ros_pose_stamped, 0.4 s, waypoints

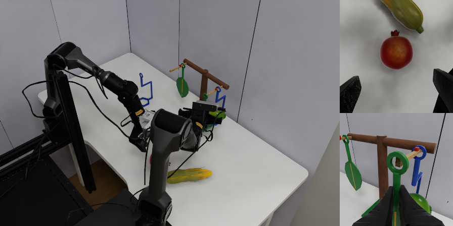R 416 -122 225, 87 49 -6, 49 -87 1, 8. L 192 -53 137, 13 -32 -94, -94 -35 -1, 99. Camera -341 -748 1080, 50 54 -68, 74 -68 0
right_pose: {position: {x: 0.4159, y: -0.1222, z: 0.2254}, orientation: {x: -0.704, y: -0.187, z: -0.663, w: 0.171}}
right_gripper: {position: 0.0084}
left_pose: {position: {x: 0.1925, y: -0.0531, z: 0.1367}, orientation: {x: 0.809, y: -0.562, z: 0.145, w: 0.095}}
left_gripper: {position: 0.0992}

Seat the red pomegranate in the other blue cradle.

right_pose: {position: {x: 0.4161, y: -0.1199, z: 0.2254}, orientation: {x: -0.704, y: -0.186, z: -0.664, w: 0.171}}
right_gripper: {position: 0.0000}
left_pose: {position: {x: 0.1937, y: -0.0578, z: 0.1235}, orientation: {x: 0.811, y: -0.559, z: 0.145, w: 0.094}}
left_gripper: {position: 0.0998}
